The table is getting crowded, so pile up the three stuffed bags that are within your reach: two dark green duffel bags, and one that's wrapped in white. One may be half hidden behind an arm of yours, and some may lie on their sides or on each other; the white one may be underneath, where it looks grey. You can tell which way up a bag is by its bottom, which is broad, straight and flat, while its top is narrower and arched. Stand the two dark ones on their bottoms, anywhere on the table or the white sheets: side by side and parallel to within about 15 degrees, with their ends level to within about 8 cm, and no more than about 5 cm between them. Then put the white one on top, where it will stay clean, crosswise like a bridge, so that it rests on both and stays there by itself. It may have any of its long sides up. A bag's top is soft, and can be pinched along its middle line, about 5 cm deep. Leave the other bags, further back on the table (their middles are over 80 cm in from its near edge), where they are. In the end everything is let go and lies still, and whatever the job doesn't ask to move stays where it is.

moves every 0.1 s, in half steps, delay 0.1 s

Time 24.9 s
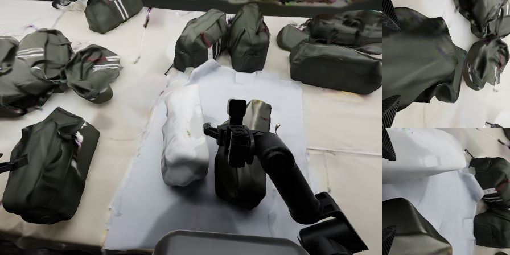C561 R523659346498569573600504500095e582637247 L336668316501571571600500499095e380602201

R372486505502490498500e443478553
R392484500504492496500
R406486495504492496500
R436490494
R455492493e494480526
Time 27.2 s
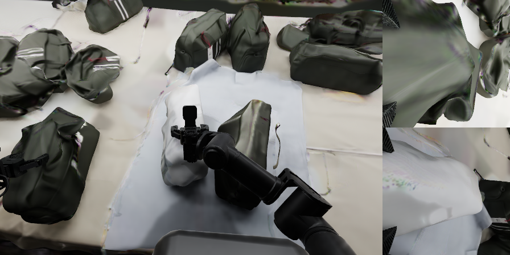C561 R496683356496569573600500506091e568631260 L334692327500571571600501500091e380609217

R498498500500500500460e504492508 L502502500500500500460
R502498502502500500460 L502502500498500500460
R504500500500500500460 L500502498498500500460
R502500500500500500460 L500502498500500500460
R502502500500500500460 L502504498500500500460
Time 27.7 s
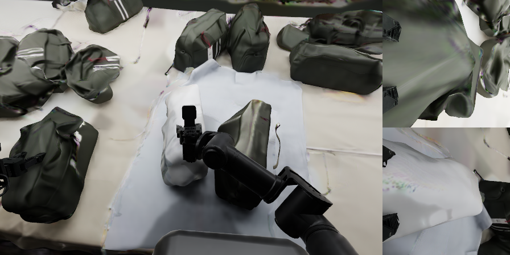C561 R496682356495568573600501506046e568630261 L334692327500571571600501499046e380609218

R502502500500500500460 L502504498500500500460
R502502500500500500460 L500504498500500500460
hold
L502504498
L502504498
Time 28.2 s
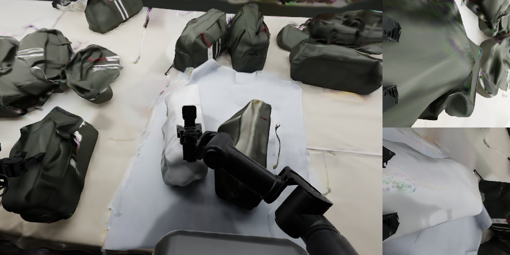C561 R496682356495568573600501506045e568629261 L334692327500570571600501499044e380609218

L500504498
hold
L502504498
L502504496
L500504496
L500502496
L500502496
L500502498
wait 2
R494474506498496500490 L511496511498500498490
R491448515498492500490 L521490523498502498490
R490404533502490502490 L547480543500506498490
R487368549506488504490 L566470560504508498490
R489350557508486506490e519422555 L588462569506510498490
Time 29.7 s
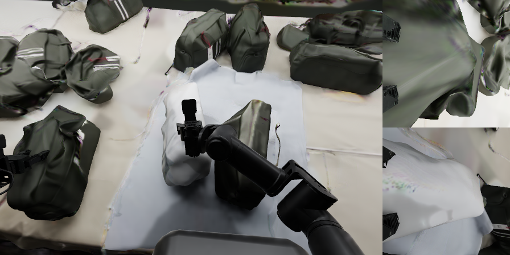C561 R495672359491572569599500514045e570623266 L341692331501573569600500498045e380609220

R497352554508486506490e523414553 L598456574506508500490
R507362550508486502490 L608454574506508500490
R513370547508488502490 L614454572508510500490
R514380541506488504490 L618458563508510500490
R518388539506490506490 L620462559508508500490
